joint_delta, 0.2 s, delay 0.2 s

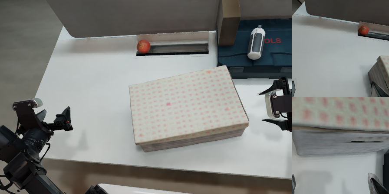R joints -10 99 78 -62 -47 -115, 357 -243 150, 19 69 -70, 92 13 38, 87. L joints 57 47 66 -53 47 22, 231 410 330, 90 7 -43, 12 -99 9, 84. Camera -4 -14 879, 46 22 -86, 12 -97 -19

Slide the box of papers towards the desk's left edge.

R531678678366534503500 L500500500500500500501
